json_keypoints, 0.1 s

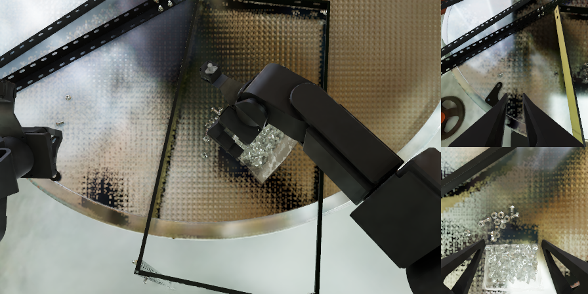R 552 -34 21, 19 26 -95, 82 -58 1, 99. L 478 271 103, 67 -1 -75, 0 -100 1, 26. Camera 264 -45 607, 38 7 -92, 6 -100 -5
{"right": {"points": [529.5, -64.6, 134.3, 503.8, 1.0, 20.3, 601.1, -68.1, 21.1]}, "left": {"points": [397.8, 272.4, 192.8, 477.6, 248.6, 103.4, 477.7, 294.3, 103.0]}}

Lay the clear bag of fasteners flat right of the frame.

{"right": {"points": [520.4, -68.9, 126.8, 490.7, -5.0, 12.6, 591.4, -70.2, 12.9]}, "left": {"points": [397.9, 272.3, 192.8, 477.6, 247.5, 103.3, 477.7, 295.2, 102.9]}}
